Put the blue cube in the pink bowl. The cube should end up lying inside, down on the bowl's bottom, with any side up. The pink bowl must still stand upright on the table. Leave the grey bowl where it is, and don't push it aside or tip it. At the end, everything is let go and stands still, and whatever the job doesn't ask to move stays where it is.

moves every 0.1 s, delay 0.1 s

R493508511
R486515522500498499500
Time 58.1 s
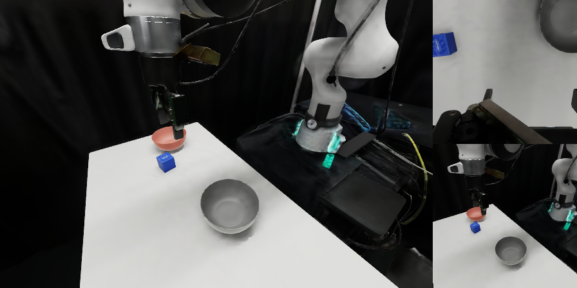C534 R471550340496600501560503420084e574441389

R482520528
R477524533499497500500
R476526533499497500500
R476527532498497500500
R481521523498497500500
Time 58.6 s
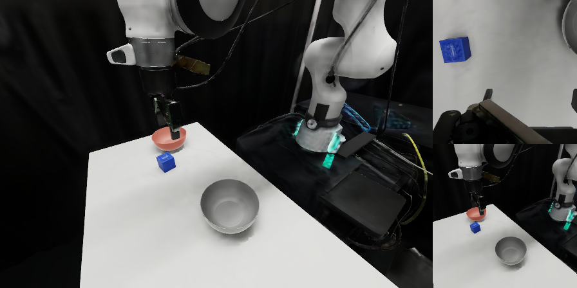C534 R465557352497600503561504421084e570443389

R480521523497497500500
R479521523497497499500
R476523527497497499500
R478519523
R476521523
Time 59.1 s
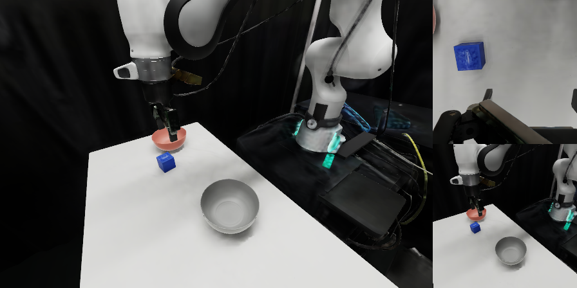C534 R459566363499600502563502423084e563446389

R475523523498498500500
R473526525498497500500
R476522521498497500500
R475524522498497501500
R475526522498497501500
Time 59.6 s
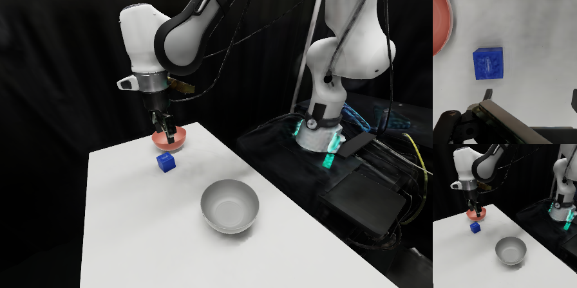C534 R453575373500600502565502424084e556450389

R475528523498497500500
R478525520
R480525516
R482523511
R484520507
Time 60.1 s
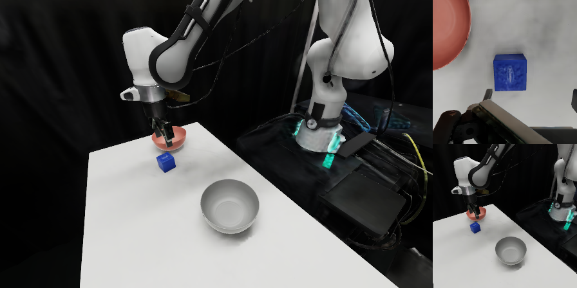C534 R447585382501600502567501425084e548456390

R486517505498498501500
R487514504498498501500
R489511503498498501500
R489509502498498501500
R490508502498498501500
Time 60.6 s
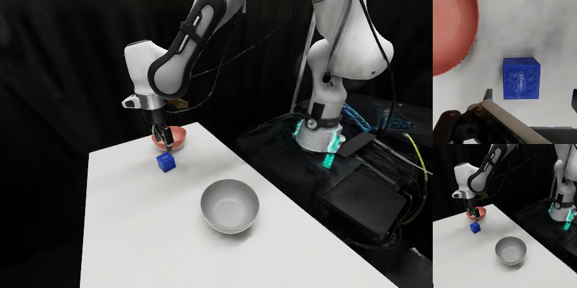C534 R445592384501600502567501426084e544460390

R490508502498499501500
R490508502497499501500
R491507501497499501500
R491504500498499501500
R492502498
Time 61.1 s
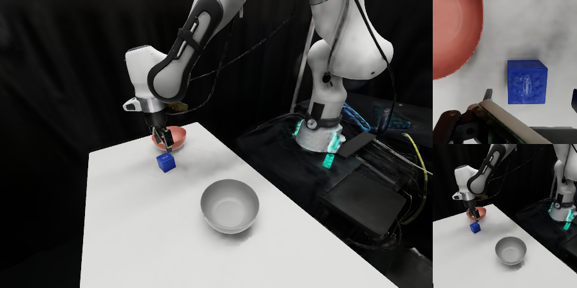C534 R444595386502600502568500427084e542462390

R492500497498499502500
R493499497498499502500
R494499497
R495500498
R497500499
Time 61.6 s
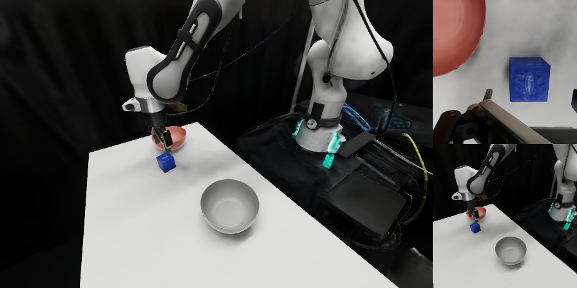C534 R443595385500600501568501427084e542462390

R498501500
hold
hold
hold
hold
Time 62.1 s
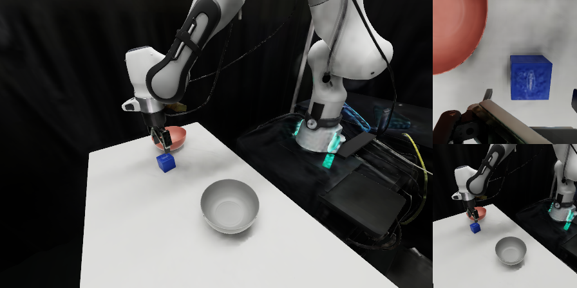C534 R442595385500600500569500427084e541463390

hold
R501512499
R501521498
R501528497
R502529498
R501522499
R500516500
R499511500
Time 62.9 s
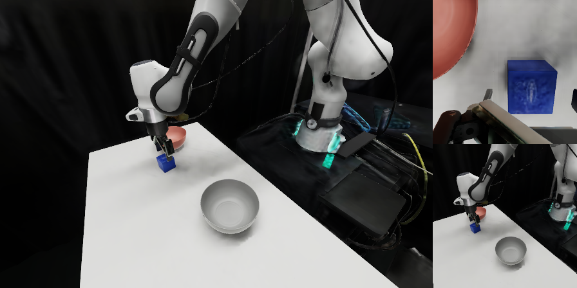C534 R443604384500600500569500427084e538467390

R499509500
R499509500
R499509500
R499507500
R499507499500499500492
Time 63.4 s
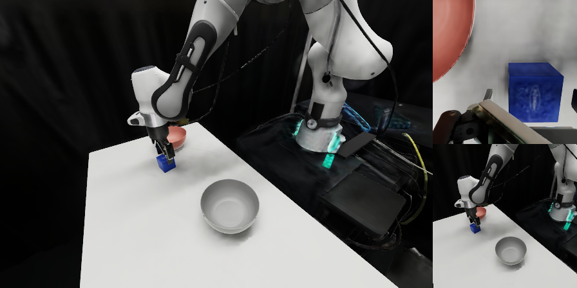C534 R443608384500600500568500427084e537469389

R499506499500499500492
R500505499500499500482
R500504500500500500490
R500502500500500500479
R500501500500500500489
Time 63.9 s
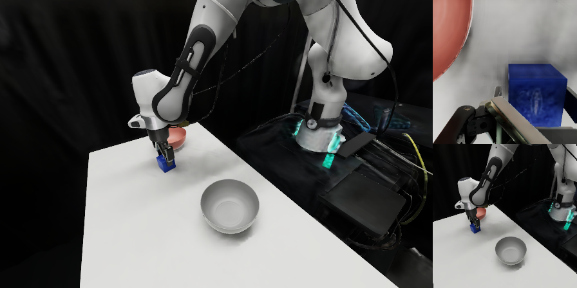C534 R443610384500600500569500428066e536470389

R500500500500500500490
hold
hold
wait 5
R500500500500500500460
R500500500500500500460
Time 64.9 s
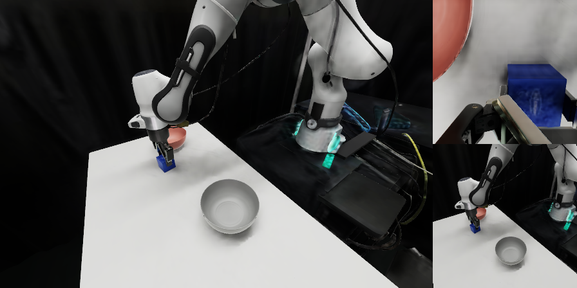C534 R443610384500600500569500428054e536471389

R500500500500500500460
R501500500500500500460
R501500500500500499460
R501500500500500499460
hold
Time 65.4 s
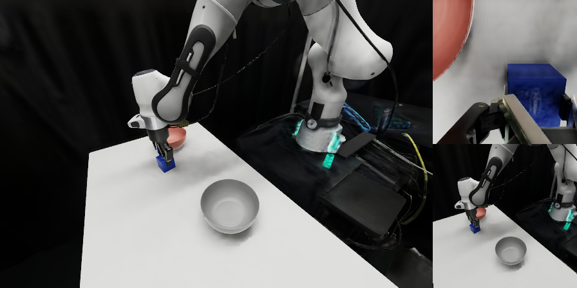C534 R443610384500600500569500427046e536471389

hold
hold
hold
hold
hold
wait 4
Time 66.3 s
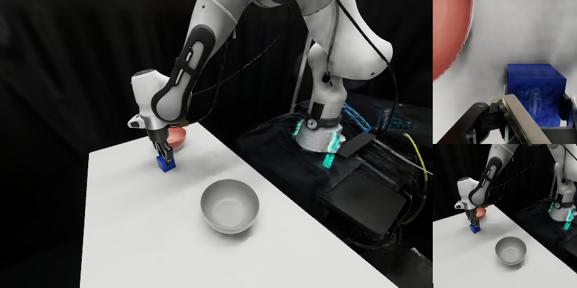C534 R443610384501600500569500427046e536470389

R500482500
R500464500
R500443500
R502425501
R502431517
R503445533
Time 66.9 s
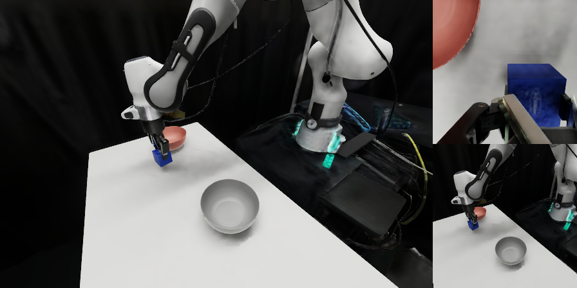C534 R441598383501600499569498428048e539466390

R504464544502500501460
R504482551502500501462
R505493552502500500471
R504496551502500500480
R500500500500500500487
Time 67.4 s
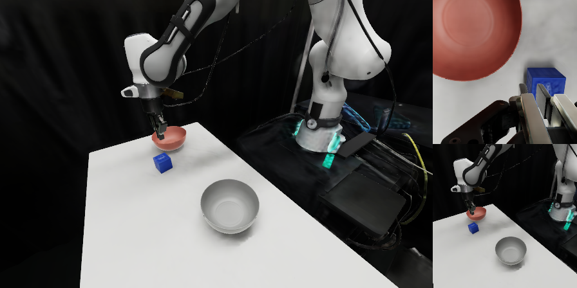C534 R439587398501600499569499427007e543461395

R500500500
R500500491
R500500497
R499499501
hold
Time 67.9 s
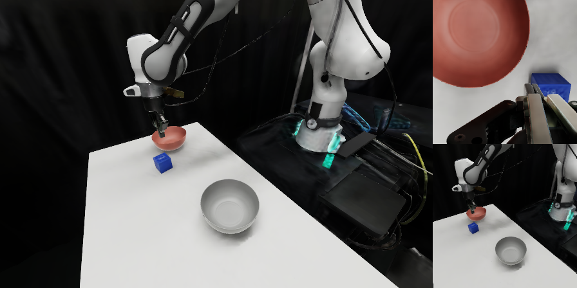C534 R439587400501600498569498428000e542461397

R499498501
R499502487501501501540
R499506476502502501540
R499508471502502501540
R499510471502503501540
R498510477502503502540
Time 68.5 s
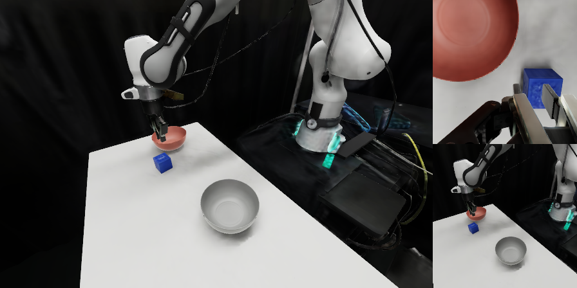C534 R440589394502600498570497428033e542461395

R496509483502503502540
R495508488502503502534
R495507490502503502522
R495505491502503502510
R495505491502502503500
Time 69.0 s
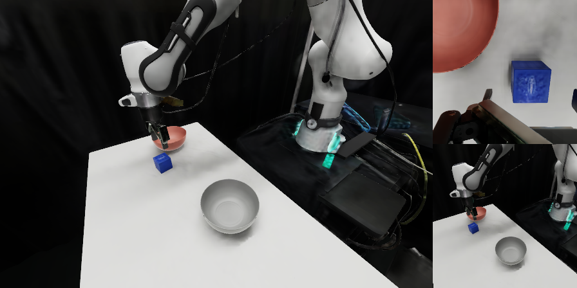C534 R440592387502600499569497428085e541463392

R495504491502502503500
R495505491502502503500
R496504493502503502500
R496503496502503502500
R496501498502502502500
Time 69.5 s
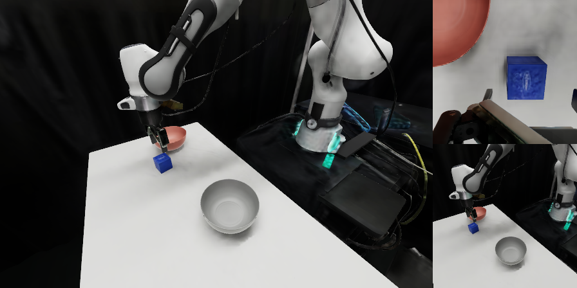C534 R440593384502600499569498428084e541464391

R496500500502502502500
R496500500502502502500
R496500500502502502500
R496500500502502502500
R498500501
